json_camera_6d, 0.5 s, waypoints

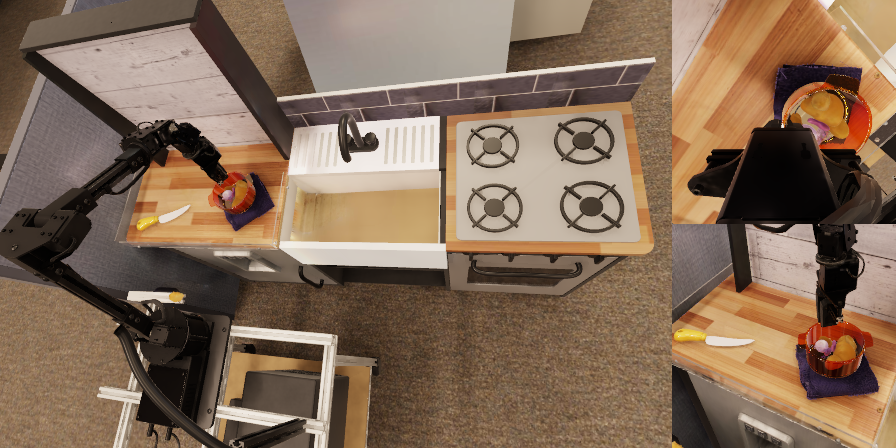R -240 -102 810, 34 38 86, 51 70 -50, 6. Camera 700, -28 -33 -90
{"arm": {"position": [-0.240, -0.102, 0.810], "rotation": [0.793, -0.607, -0.045, 0.507, 0.700, -0.502], "gripper": 0.006}}

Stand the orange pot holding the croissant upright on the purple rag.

{"arm": {"position": [-0.232, -0.096, 0.823], "rotation": [0.794, -0.607, -0.035, 0.510, 0.695, -0.507], "gripper": 0.000}}
